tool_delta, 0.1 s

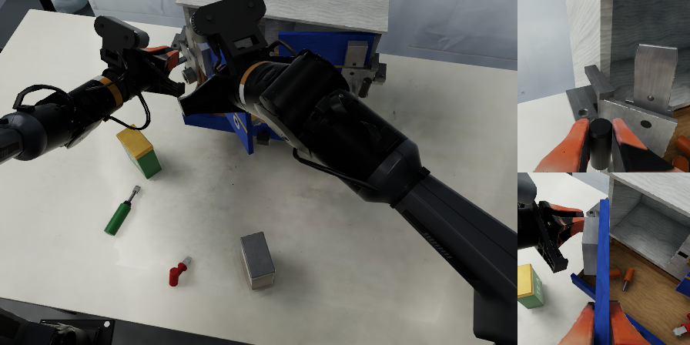R -37 399 359, -34 64 69, 90 1 44, 8. L -159 510 511, 48 32 82, 86 1 -51, 15. Camera 704, 1 88 47, 100 -1 0

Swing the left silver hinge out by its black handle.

R493499490496499504492 L500500500500500500485
